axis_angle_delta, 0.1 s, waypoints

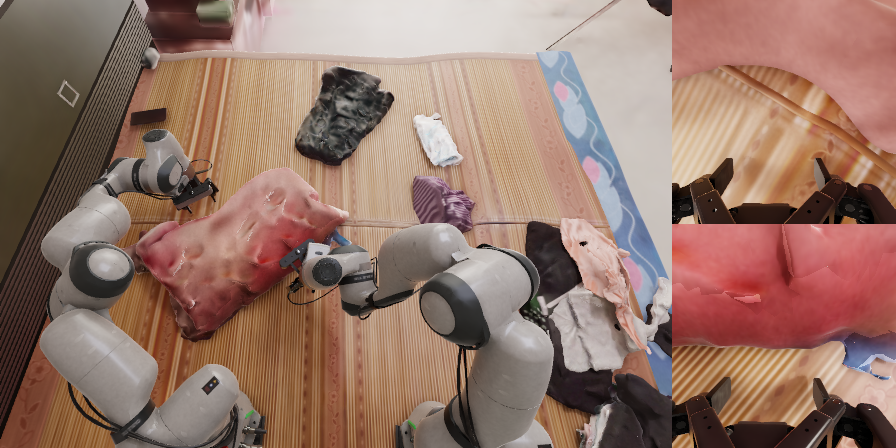R 420 113 20, 25 25 -94, 68 -73 -1, 89. L 661 510 24, -10 -8 -99, -57 82 -1, 89. Camera 75 5 1134, 44 1 -90, 6 -100 2

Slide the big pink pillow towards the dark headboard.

right position: 6.2 4.6 -0.9; rotation: 0.34 -0.29 0.89 18.1; gripper: 8.9
left position: -4.9 5.6 0.0; rotation: -0.26 0.33 0.91 17.3; gripper: 8.9
